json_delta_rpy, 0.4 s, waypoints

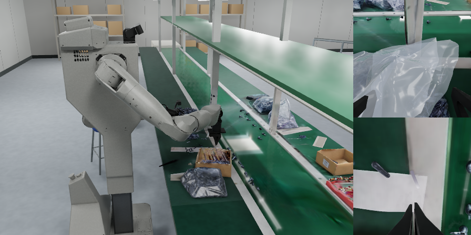R 602 3 46, 3 4 -100, 100 -8 2, 3. L 453 254 131, 94 2 -35, 1 -100 -1, 89. Camera 111 -1745 875, 13 93 -34, 99 -14 0

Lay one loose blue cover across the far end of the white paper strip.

{"right": {"position": {"x": -15.6, "y": 16.2, "z": -5.7}, "rotation": {"roll": -1.2, "pitch": 0.3, "yaw": 20.3}, "grip": 0.02}, "left": {"position": {"x": -1.2, "y": 0.0, "z": -3.1}}}
